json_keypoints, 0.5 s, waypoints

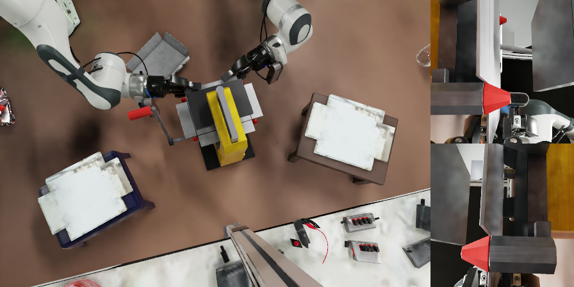R 481 -13 175, 26 97 2, 3 2 -100, 23. L 471 86 169, 36 -93 1, -1 0 100, 23. Camera 872 -43 1078, -20 5 -98, 23 97 0
{"right": {"points": [449.8, -129.2, 172.3, 480.4, -13.7, 196.3, 481.6, -13.0, 153.7]}, "left": {"points": [428.2, 198.2, 168.4, 470.9, 86.2, 190.9, 471.3, 86.1, 147.7]}}

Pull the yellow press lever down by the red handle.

{"right": {"points": [429.0, -160.4, 170.4, 461.9, -45.8, 204.5, 463.4, -44.8, 141.6]}, "left": {"points": [402.9, 204.9, 172.3, 445.5, 92.4, 202.1, 446.5, 93.5, 140.0]}}
